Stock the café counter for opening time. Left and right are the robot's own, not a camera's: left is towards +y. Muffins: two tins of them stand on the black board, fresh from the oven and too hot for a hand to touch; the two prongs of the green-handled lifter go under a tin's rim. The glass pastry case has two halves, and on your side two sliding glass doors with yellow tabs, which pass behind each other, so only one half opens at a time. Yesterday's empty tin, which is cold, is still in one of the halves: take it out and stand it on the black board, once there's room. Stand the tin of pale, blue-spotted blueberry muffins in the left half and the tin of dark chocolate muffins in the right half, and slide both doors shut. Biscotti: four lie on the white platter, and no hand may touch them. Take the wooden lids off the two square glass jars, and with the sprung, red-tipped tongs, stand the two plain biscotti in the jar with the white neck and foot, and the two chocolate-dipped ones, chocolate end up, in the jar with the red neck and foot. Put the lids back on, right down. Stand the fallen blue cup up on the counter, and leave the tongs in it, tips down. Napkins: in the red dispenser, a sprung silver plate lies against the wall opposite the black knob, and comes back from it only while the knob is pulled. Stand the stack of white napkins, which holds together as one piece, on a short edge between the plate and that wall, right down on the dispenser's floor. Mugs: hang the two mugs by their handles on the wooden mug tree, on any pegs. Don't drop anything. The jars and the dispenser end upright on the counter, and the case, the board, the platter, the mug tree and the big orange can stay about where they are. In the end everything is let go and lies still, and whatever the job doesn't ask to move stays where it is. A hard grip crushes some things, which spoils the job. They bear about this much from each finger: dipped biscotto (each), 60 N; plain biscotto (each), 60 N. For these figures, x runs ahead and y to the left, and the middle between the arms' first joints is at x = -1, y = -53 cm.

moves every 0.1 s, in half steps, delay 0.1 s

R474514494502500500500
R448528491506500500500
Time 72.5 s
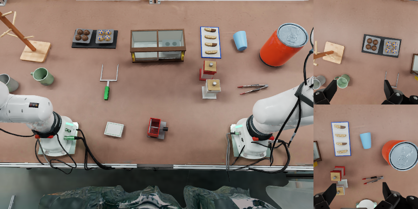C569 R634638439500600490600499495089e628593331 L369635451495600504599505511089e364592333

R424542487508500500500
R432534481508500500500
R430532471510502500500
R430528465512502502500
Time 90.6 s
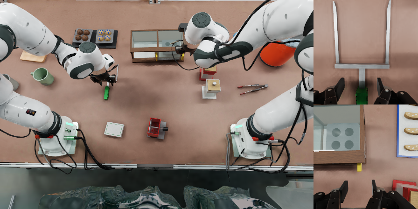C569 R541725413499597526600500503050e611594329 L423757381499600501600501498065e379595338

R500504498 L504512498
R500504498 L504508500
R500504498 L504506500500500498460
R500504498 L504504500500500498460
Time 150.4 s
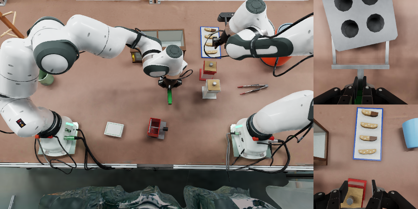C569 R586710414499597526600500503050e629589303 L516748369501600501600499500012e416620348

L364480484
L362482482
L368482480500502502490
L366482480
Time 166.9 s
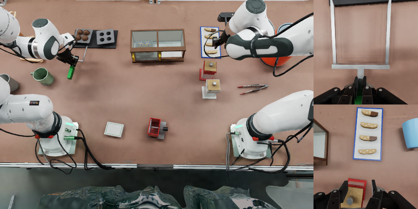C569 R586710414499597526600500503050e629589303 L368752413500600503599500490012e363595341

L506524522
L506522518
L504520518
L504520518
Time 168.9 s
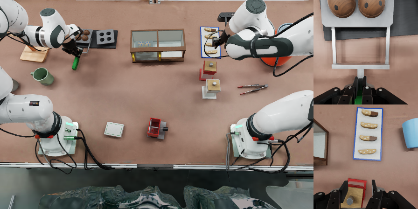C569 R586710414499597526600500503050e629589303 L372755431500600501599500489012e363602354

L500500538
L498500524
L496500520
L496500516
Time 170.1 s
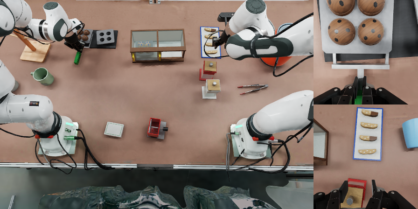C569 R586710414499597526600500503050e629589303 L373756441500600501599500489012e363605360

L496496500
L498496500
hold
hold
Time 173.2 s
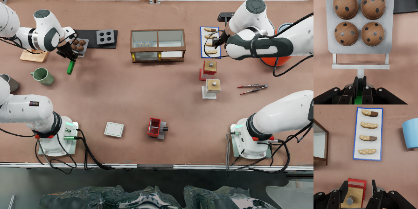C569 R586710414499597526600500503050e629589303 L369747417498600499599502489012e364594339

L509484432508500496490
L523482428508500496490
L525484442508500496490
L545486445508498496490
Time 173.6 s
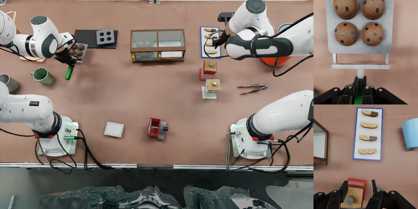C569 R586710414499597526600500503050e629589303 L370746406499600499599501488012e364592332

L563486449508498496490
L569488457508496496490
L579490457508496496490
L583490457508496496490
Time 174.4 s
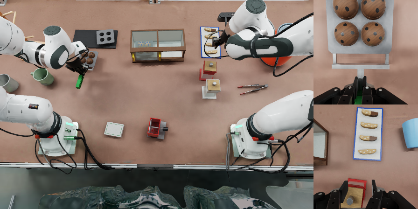C569 R586710414499597526600500503050e629589303 L391746391499600499599501488012e369590322

L580490459508496498490
L582490459508496496490
L576490461508496496490
L578490459508496496490
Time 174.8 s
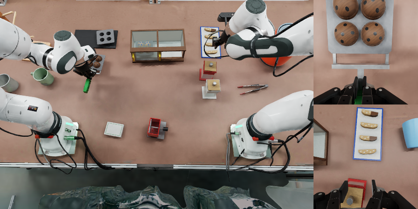C569 R586710414499597526600500503050e629589303 L401746385498600499599501487012e371590319

L580490459508496496490
L576492461508496496490
L578492459506496496490
L582492461506496494490
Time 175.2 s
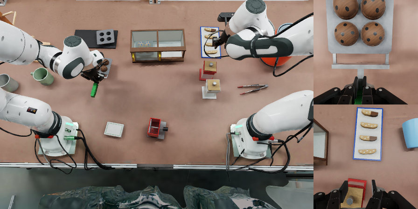C569 R586710414499597526600500503050e629589303 L412746378498600500599502487012e373590317

L580490465506496494490
L588490467506496494490
L596490467504496494490
L592492471504496494490
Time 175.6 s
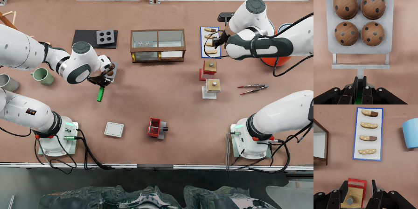C569 R586710414499597526600500503050e629589303 L422745371498600502599503488012e375590315

L598496471502496494490
L602500473500496494490
L594504477
L602506479496496496490
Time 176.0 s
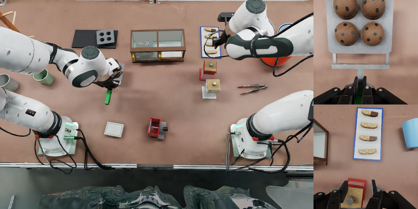C569 R586710414499597526600500503050e629589303 L435744366499600505599502489012e377590315

L606508481496496496490
L598508485496496496490
L606508485494496496490
L610508487494496496490
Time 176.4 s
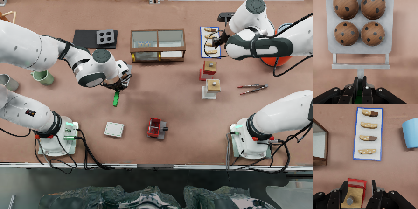C569 R586710414499597526600500503050e629589303 L445744364498600505600502490012e380591320

L602506489494496496490
L610506491494496496490
L612508495494496496490
L610508499496496496490
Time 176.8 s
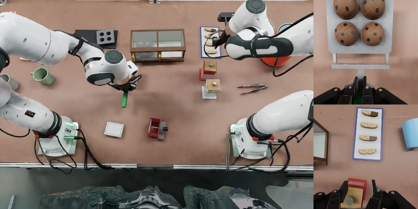C569 R586710414499597526600500503050e629589303 L457744363498600505600502492012e384594328

L614510499496496496490
L618512499494494496490
L612512499494494496490
L614512499494494496490
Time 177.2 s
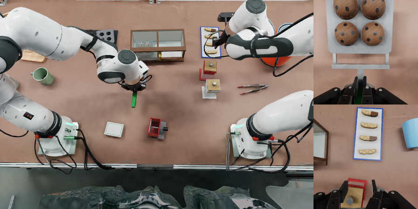C569 R586710414499597526600500503050e629589303 L472744363498600505600502494012e390598336

L616512499496496496490
L612510499496496496490
L616510499496496496490
L618510499496494496490
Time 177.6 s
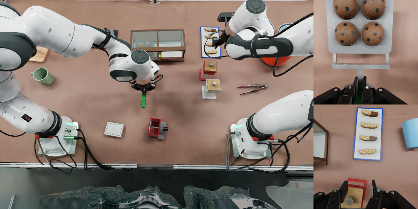C569 R586710414499597526600500503050e629589303 L485744363499600505600501495012e397603341

L612512499496494498490
L614512499496494498490
L618514499496496498490
L614514499496496496490
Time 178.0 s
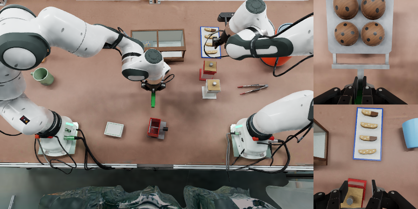C569 R586710414499597526600500503050e629589303 L497744363498600504600502497012e403607344

L612514501496496496490
L604516503496494496490
L594516503496494498490
L582514503496496498490
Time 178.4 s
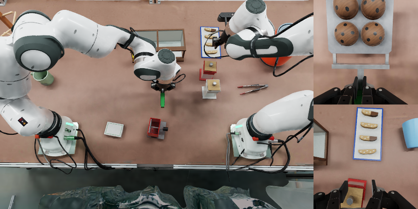C569 R586710414499597526600500503050e629589303 L511744363499600504600501499012e411614346

L572514505
L562514507
L552514509
L546512507
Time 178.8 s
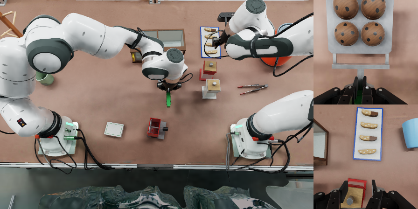C569 R586710414499597526600500503050e629589303 L517744364498600504600502500012e415619347

L542512507498498496490
L542512505
L540512506
L538512504
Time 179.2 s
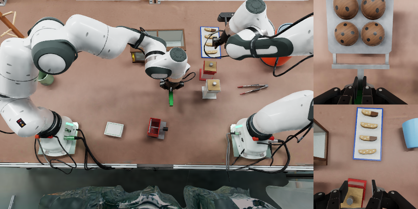C569 R586710414499597526600500503050e629589303 L520745365499600504600501500012e417621348

L532512502
L528512500
L524510498
L520510498
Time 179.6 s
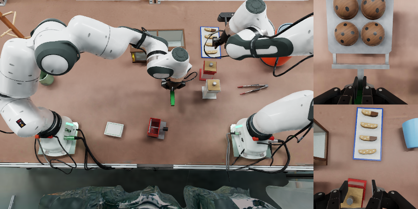C569 R586710414499597526600500503050e629589303 L522745365499600504600501501012e418622348

L520510498
L520510498
L518508498
L514508498
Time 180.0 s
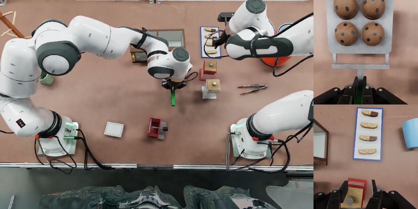C569 R586710414499597526600500503050e629589303 L523746365499600504600501501012e419623348

L508504498
L504500498
hold
L500496498
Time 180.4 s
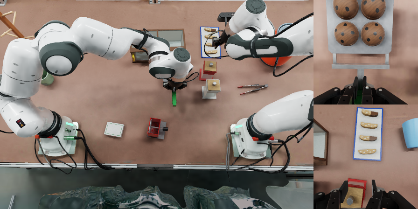C569 R586710414499597526600500503050e629589303 L524747366500600503600500501012e420625349

L500496498
L498496498
hold
L496498500
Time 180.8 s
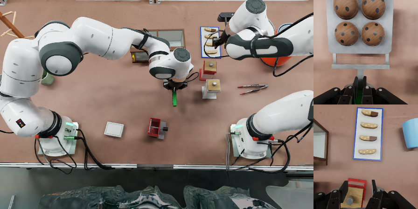C569 R586710414499597526600500503050e629589303 L525746365500600503600500501012e420625349

L496498502
L496498502
L496498502
L496498502
L496498502
L496498500
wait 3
L498500506
L498502512
L498504518
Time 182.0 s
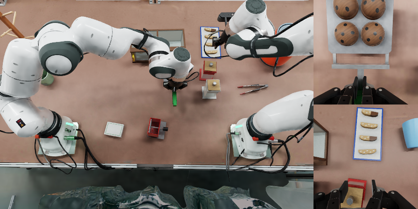C569 R586710414499597526600500503050e629589303 L525746366500600503600500501012e419625349

L498504522
L500506522
L504506524
L506506518
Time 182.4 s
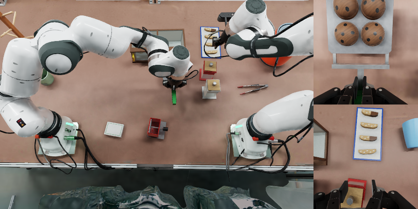C569 R586710414499597526600500503050e629589303 L524746368500600503600500502012e419625350

L508506512
L510506508
L510506506
L510508506
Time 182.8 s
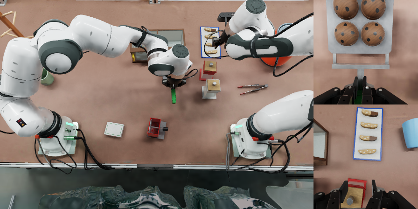C569 R586710414499597526600500503050e629589303 L524746369500600503600500501012e419625350

L508508506
L506510502
L504508500
L502504498
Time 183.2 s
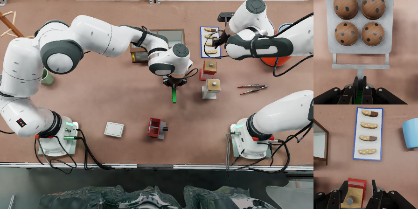C569 R586710414499597526600500503050e629589303 L525747370500600503600500501012e419626350

hold
L500496498
L498496500
L496496500
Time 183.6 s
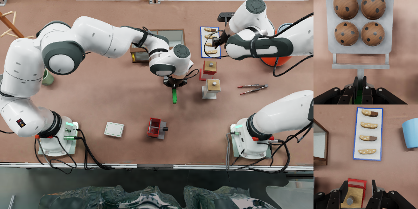C569 R586710414499597526600500503050e629589303 L525748370500600503600500500012e420627350

L496498500
L496498500
L496498498
L496498498
L498498498
L498498498
L498498498
L498498498
L498498498
L498498498
L498498498
L498498498
L498498498
L498498508500498500490
L498498520
L500498530
L502500538498496500490
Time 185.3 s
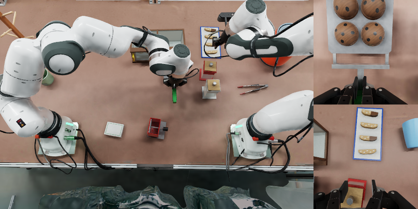C569 R586710414499597526600500503050e629589303 L525747371500600504600500501012e420627350

L506500540
L508502540
L510506528
L512510516
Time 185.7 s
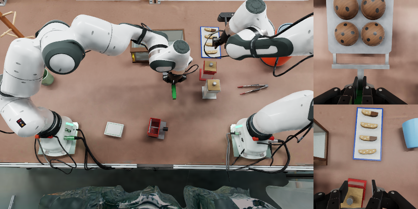C569 R586710414499597526600500503050e629589303 L524746377499600505600501503012e419627351

L514512506494500498490
L514514502494500498490
L514514502494502498490
L514514502494502498490
